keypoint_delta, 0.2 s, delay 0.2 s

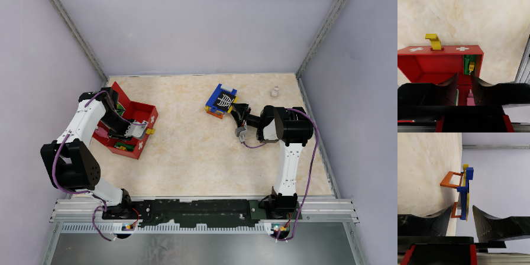R 147 808 577, -92 5 38, -3 -100 6, 56. L -336 742 393, 26 97 -5, -27 2 -96, 32. Camera 862, -2 88 48, 100 3 0

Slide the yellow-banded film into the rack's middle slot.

R497490502500500501500491497 L499496493498499492500501501
